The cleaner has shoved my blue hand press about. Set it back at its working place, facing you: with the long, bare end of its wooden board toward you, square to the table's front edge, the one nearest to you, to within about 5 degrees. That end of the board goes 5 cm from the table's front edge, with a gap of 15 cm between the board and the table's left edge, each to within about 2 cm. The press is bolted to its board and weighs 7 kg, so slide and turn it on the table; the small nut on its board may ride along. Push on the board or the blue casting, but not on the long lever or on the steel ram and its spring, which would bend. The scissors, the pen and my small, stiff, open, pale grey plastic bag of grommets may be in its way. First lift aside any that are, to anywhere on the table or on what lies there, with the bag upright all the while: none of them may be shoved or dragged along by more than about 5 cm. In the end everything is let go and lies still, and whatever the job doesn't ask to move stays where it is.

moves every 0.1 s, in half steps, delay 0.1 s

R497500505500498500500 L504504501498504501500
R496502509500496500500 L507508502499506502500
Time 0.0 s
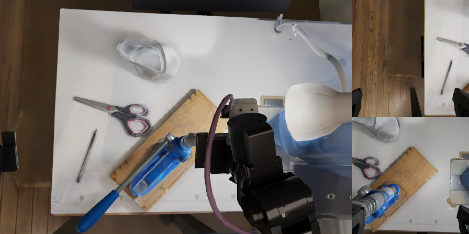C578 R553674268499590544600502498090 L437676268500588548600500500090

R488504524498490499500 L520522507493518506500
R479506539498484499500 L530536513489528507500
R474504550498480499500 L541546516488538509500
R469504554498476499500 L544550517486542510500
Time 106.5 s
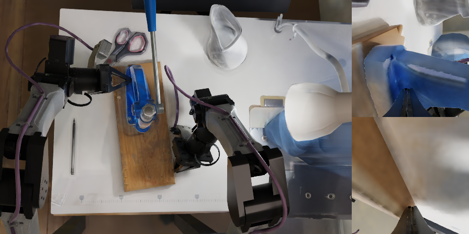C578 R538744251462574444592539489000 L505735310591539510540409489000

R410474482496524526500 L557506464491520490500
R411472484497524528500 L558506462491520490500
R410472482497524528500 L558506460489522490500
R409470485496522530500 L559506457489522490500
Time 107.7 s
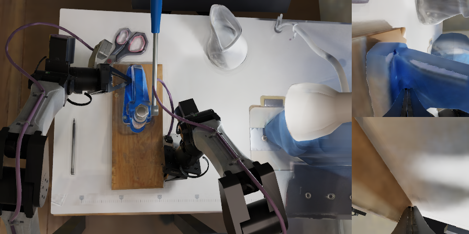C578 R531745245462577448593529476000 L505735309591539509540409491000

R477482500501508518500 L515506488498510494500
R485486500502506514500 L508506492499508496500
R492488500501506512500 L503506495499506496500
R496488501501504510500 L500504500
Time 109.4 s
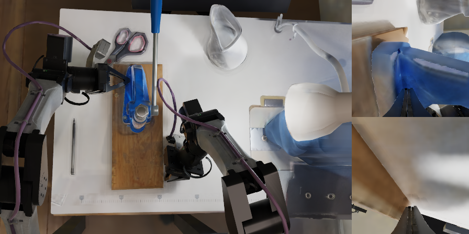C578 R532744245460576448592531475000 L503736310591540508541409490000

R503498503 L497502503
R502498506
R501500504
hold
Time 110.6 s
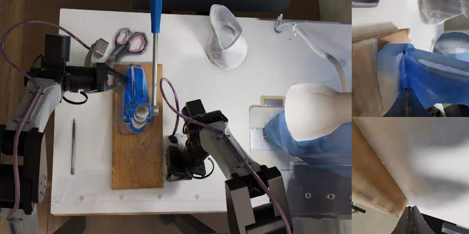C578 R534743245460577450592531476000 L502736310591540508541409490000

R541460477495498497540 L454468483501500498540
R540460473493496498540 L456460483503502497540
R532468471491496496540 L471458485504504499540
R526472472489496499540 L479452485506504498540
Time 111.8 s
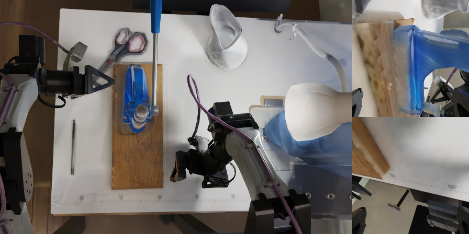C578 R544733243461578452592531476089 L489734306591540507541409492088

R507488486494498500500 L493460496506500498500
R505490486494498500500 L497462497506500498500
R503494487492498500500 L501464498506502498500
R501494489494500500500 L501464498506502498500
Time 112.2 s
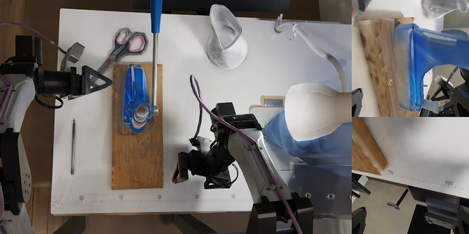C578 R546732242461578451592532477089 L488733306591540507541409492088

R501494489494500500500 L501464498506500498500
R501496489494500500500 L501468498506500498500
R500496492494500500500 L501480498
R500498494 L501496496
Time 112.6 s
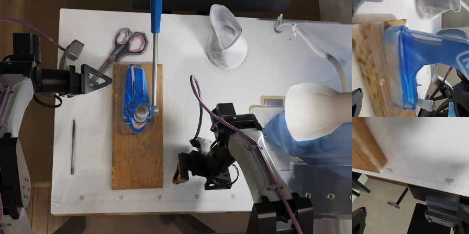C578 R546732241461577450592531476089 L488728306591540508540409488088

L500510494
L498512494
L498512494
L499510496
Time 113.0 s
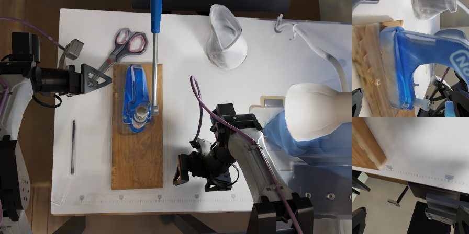C578 R546731241461577449592531476089 L488727306592539509540409488088

L499510498
L499508498
L499508498
L500506500
L501506502
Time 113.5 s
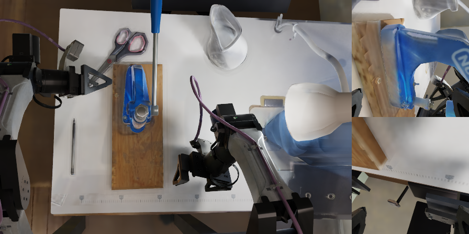C578 R546731241461577449592531476089 L488728306592539508540409489088

L501504502
L501504502
L501504502
L501504502
L499504502
L499504502
L501504502
hold
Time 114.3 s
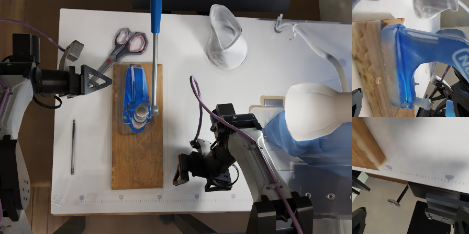C578 R546731241461577449592531476089 L488728305592539508540409489088

hold
hold
hold
hold
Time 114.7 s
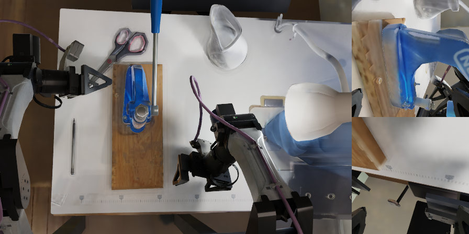C578 R546731241461577449592531476089 L488728305592539508540409490088

done
